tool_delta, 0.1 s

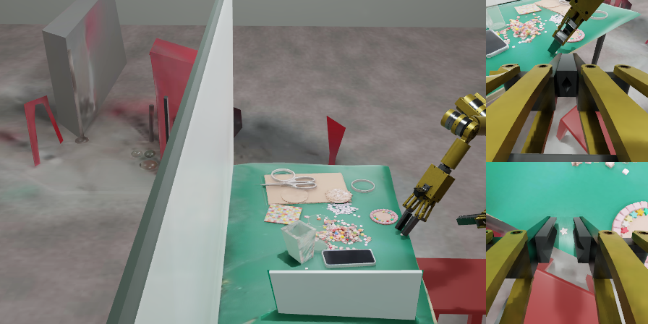R 519 1094 1651, -52 83 -21, -37 0 93, 20. L 668 1001 1555, -63 48 61, 69 0 72, 0. Camera 1117, 0 46 89, 100 0 0

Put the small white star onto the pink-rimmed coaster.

R500499502500500500499 L500500500
